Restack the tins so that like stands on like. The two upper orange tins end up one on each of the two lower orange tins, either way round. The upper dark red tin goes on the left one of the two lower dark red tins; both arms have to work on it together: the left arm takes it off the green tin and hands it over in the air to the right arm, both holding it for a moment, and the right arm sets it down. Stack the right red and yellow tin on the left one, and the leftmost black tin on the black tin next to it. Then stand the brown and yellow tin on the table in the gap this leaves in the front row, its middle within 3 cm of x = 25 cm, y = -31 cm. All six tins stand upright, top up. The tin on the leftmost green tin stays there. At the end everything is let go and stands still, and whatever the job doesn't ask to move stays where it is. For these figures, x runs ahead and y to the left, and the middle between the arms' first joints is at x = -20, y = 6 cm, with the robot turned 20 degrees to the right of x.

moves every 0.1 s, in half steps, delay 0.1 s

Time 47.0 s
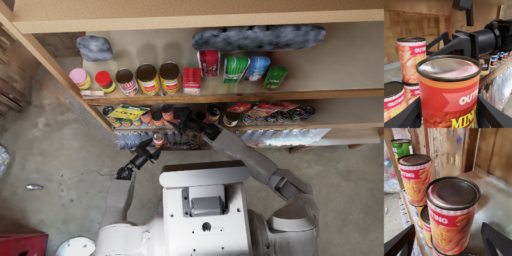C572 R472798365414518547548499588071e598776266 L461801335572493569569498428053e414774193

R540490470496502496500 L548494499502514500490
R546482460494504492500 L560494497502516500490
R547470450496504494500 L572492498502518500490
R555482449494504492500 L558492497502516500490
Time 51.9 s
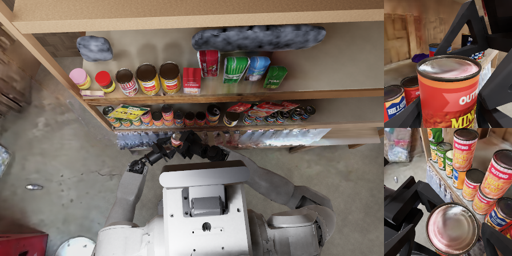C572 R478791332424546545551501586071e612772251 L480800334583493555555499416053e415777201

R489510509
R491508510500500498473
R496506506500500498473
R498504504500500498484
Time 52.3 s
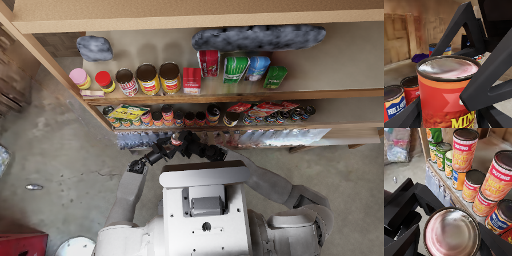C572 R477792334424547546552500586057e610773252 L480800334583493555555499416053e415777201

R496504500498498500491
R496504498498498500491
R496504498498498500491
R496504498
R496502498
hold
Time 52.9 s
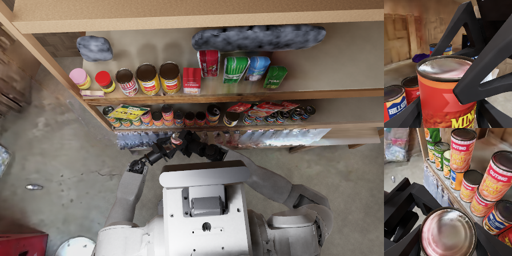C572 R477792334425547546552499586054e610773253 L480800334583493555555499417053e415777201

hold
hold
hold
L502500498500500500520
L502500498500500500520
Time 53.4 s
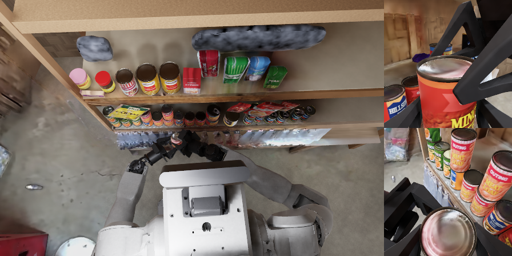C572 R477792334425547545551499586054e610773253 L480800334583493555555499417055e415777201

L500500500500500500515
R503494510 L496506502
R504496506 L498506502
R504496506 L498504500
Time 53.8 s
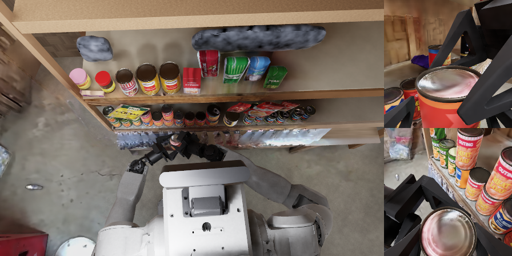C572 R476793333424548543550501587054e609773253 L481799334584492554555500416071e415777201

R502498504
R502500502 L482506491
L467508480
L445510471500496502500
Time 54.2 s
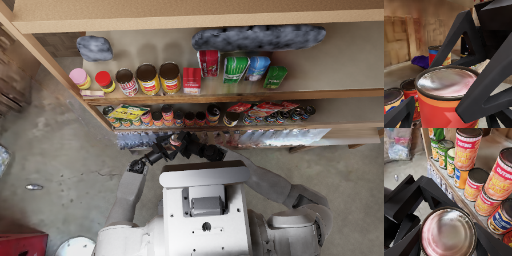C572 R476793333424548544550501586054e609773253 L480798334583491555555500416071e414777200

L430516466498492502500
L449514471
L457508486498490502500
L452502497500484500500
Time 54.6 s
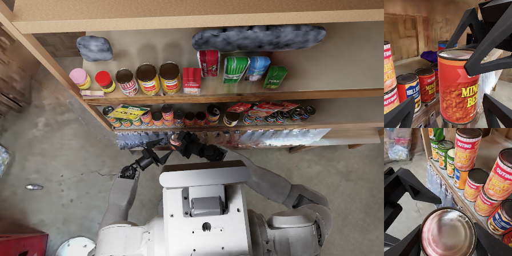C572 R476793333424548544550501586054e609773252 L469801329581493559559499419071e411773194

R509496517500508500490 L433494510502474500500
R516492531500514500490 L425496516500468500500
R511492527502512500490 L458500504498478500500
R510490533500516502490 L464500506500480500500
